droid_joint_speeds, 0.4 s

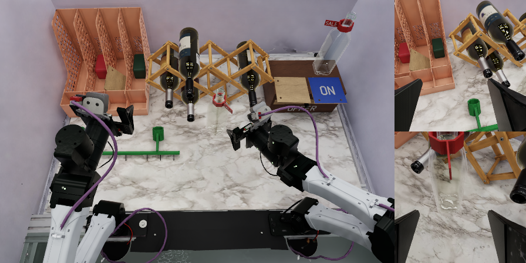R joints 38 55 27 18 8 -2, 282 -103 181, 83 52 -19, 54 -84 6, 85. L joints -10 31 48 -17 3 0, 250 257 339, 98 -19 0, -19 -98 -1, 82. Camera -170 42 941, 49 -1 -87, -1 -100 0

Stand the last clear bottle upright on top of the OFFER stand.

[-0.02, 0.06, 0.02, 0.05, -0.06, 0.01, 0.00, 0.00, 0.00, 0.00, 0.00, 0.00, 0.00, 0.05]
